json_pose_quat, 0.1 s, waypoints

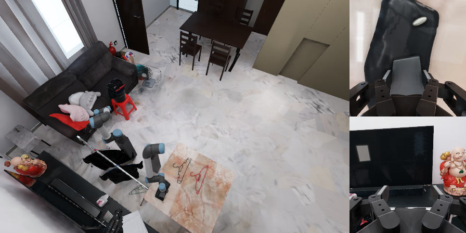R 153 -621 984, 100 -4 -6, -5 -100 -5, 72. L 352 641 762, 0 1 -100, -15 99 1, 51. Camera 608 923 3115, -47 -23 -85, -44 90 0
{"right": {"position": [0.153, -0.621, 0.984], "rotation": [0.003, -0.726, 0.035, -0.687], "gripper": 0.072}, "left": {"position": [0.352, 0.641, 0.762], "rotation": [0.000, -0.076, 0.997, 0.003], "gripper": 0.051}}

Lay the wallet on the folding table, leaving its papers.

{"right": {"position": [0.153, -0.620, 0.984], "rotation": [0.001, -0.724, 0.038, -0.688]}, "left": {"position": [0.354, 0.641, 0.769], "rotation": [0.003, -0.082, 0.997, 0.000], "gripper": 0.072}}
